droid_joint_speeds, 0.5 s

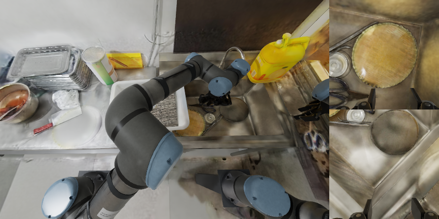R joints -125 -94 -117 -57 100 -80, 340 -699 131, 12 12 -99, 71 -71 0, 57. L joints -136 -141 -55 -87 96 125, 442 -249 43, -7 24 -97, -13 96 25, 50. Camera 80 -8 757, 42 0 -91, -1 -100 -1

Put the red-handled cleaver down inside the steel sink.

[0.00, 0.00, 0.00, 0.00, 0.00, 0.00, 0.34, 0.26, 0.60, -0.45, 0.00, -0.26, -0.10, 0.43]
